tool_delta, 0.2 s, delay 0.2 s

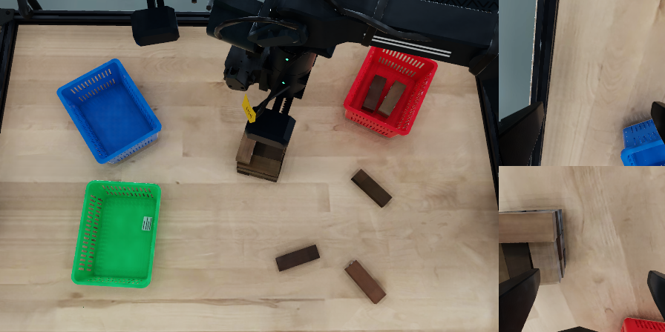R 67 618 286, 0 100 0, 32 0 95, 79. L -132 596 430, 2 100 1, 19 1 -98, 79. Camera 708, 3 96 29, 100 -3 0

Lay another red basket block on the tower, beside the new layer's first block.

R426577502500499507501 L500500500500500500501
